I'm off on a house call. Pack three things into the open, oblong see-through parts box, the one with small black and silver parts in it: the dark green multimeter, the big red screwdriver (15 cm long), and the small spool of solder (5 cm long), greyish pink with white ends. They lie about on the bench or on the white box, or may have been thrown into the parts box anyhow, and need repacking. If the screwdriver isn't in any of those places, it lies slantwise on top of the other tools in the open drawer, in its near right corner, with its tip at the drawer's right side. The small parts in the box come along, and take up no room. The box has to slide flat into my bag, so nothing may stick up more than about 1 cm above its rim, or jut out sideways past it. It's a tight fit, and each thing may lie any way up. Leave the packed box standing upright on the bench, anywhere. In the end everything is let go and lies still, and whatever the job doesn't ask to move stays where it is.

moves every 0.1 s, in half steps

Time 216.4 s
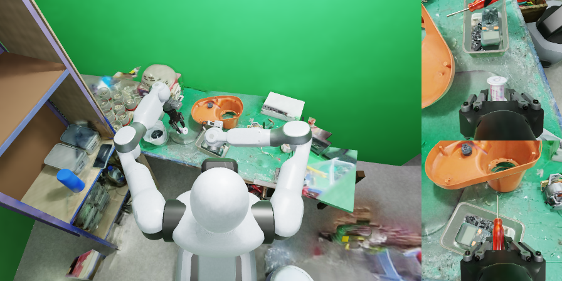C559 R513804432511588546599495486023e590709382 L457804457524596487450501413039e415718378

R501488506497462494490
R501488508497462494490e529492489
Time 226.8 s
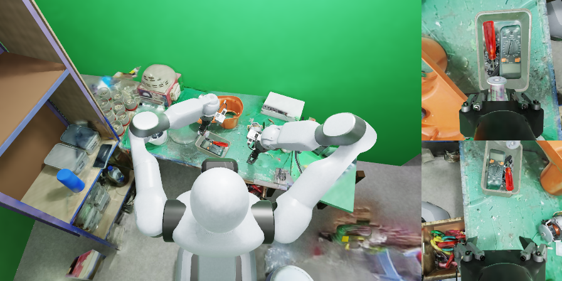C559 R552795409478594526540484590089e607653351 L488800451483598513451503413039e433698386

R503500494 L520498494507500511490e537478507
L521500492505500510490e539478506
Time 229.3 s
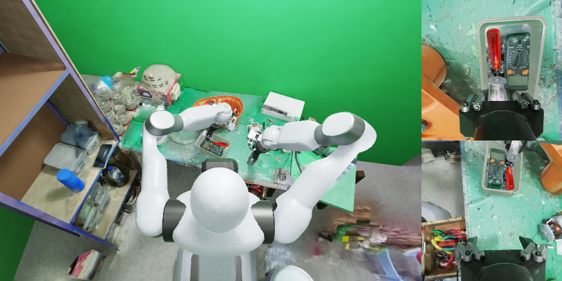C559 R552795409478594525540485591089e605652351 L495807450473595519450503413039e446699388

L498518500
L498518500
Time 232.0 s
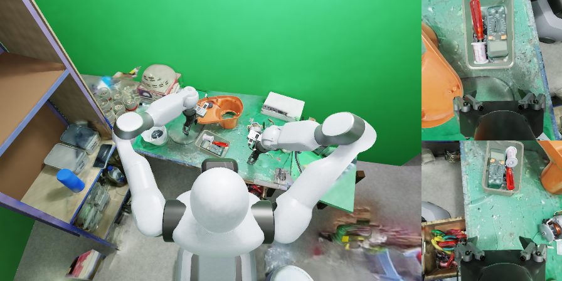C559 R552795409478594525540485591089e605652351 L470796453494600505450501413089e419694380

L474490502495498494500e487486493
L480490504495498494500e493484495
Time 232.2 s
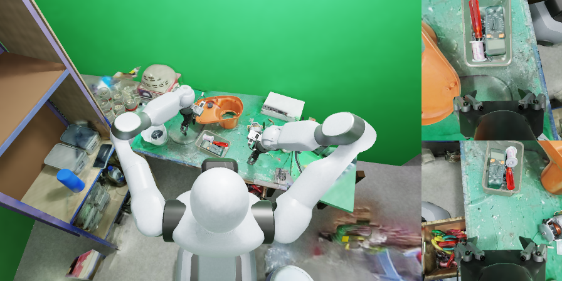C559 R552795409478594525540485591089e605652351 L468796452497600503450501413089e418694380

L480490506
L482492504498500498500
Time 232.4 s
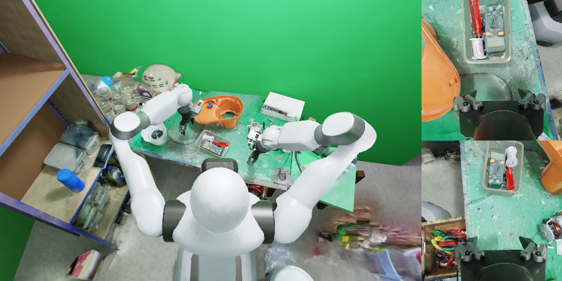C559 R552795409478594525540485591089e605652351 L466795453498600502450501413089e417693379

L484494501498500496500
L484494503
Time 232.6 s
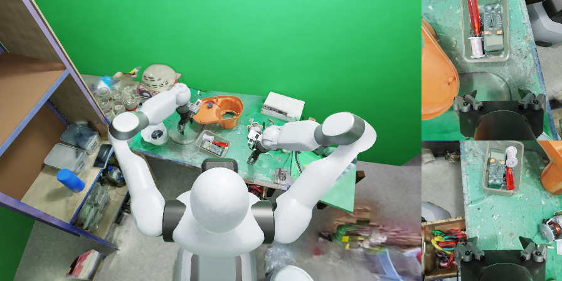C559 R552795409478594525540485591089e605652351 L464795453499600502450501413089e416693379

L486494501498498496500
L494496501
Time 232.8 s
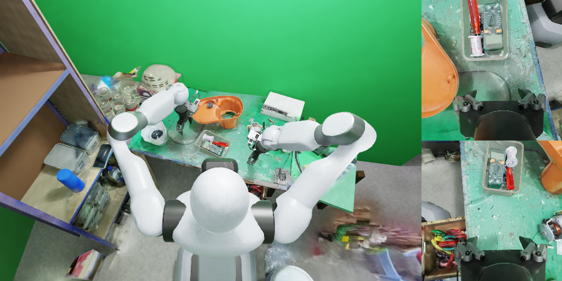C559 R552795409478594525540485591089e605652351 L463795453500600501451501413089e415693378

L496498500e504488500
Le506488501
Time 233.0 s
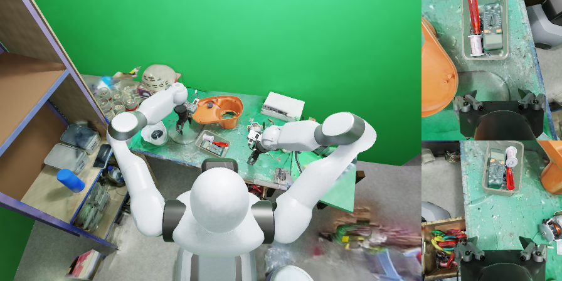C559 R552795409478594525540485591089e605652351 L463795453501600500451501413089e415692378

L500496502
L502496502
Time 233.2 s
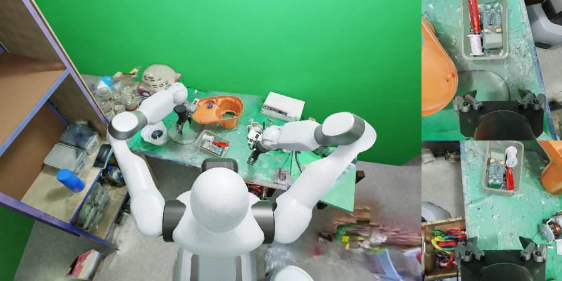C559 R552795409478594525540485591089e605652351 L463795453500600500451501413089e416692378

L502496500
hold
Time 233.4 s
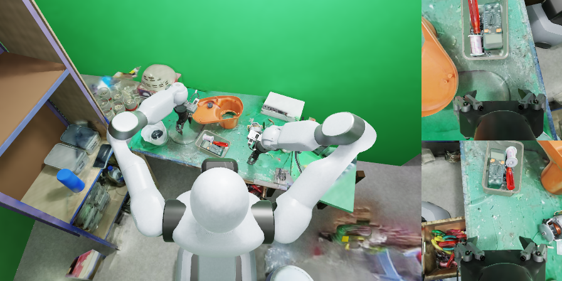C559 R552795409478594525540485591089e605652351 L463795453500600501451501413089e416692378

hold
hold
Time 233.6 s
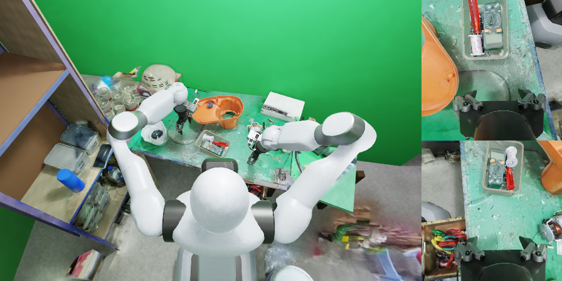C559 R552795409478594525540485591089e605652351 L463794453500600501451501413089e416692378

hold
hold
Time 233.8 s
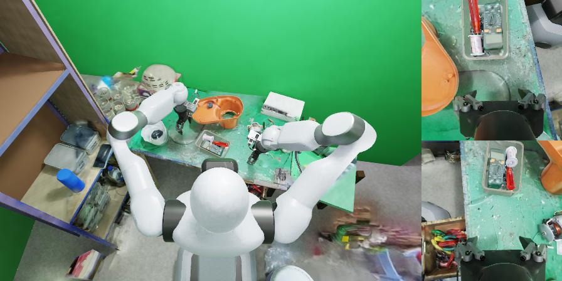C559 R552795409478594525540485591089e605652351 L463794453500600501451501413089e416692378

hold
hold
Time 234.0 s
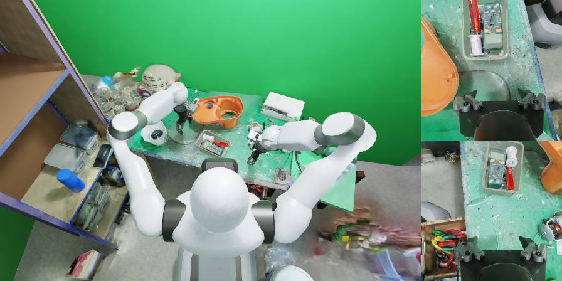C559 R552795409478594525540485591089e605652351 L463794453500600501451501413089e416691378

hold
hold
